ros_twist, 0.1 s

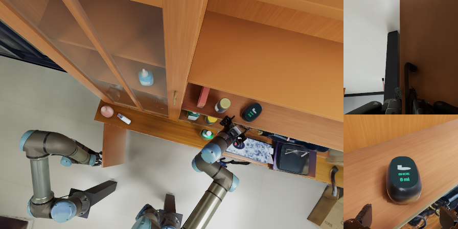R 672 -533 828, 62 -50 -60, -63 -78 0, 87. L 268 267 192, -30 -79 -53, 93 -36 0, 12. Camera 444 -223 1919, 18 4 -98, 22 -98 0

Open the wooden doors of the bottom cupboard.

right_twist: {linear: {x: 0.000, y: 0.000, z: 0.000}, angular: {x: 0.00, y: 0.00, z: 0.00}}
right_gripper: {position: 0.087}
left_twist: {linear: {x: 0.000, y: 0.011, z: 0.000}, angular: {x: 0.00, y: 0.00, z: 0.00}}
left_gripper: {position: 0.012}
